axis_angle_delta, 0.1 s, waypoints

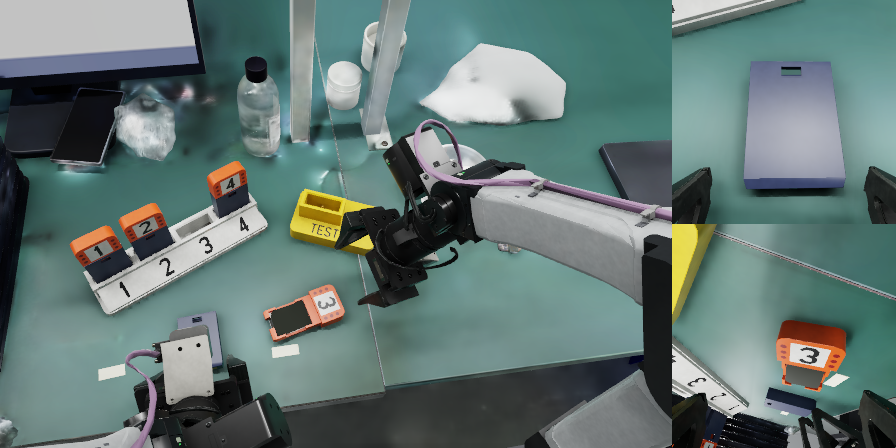R 284 -125 77, 6 52 -85, -94 -25 -22, 78. L 191 94 27, 75 3 -67, 7 -100 3, 78. Camera -1 -1 707, 49 -15 -86, -16 -98 8

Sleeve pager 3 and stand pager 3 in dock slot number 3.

right position: -1.6 2.2 -3.5; rotation: -0.53 0.85 -0.07 11.2; gripper: 7.8
left position: 0.3 -0.1 0.4; rotation: -0.07 -0.99 0.15 1.8; gripper: 7.8
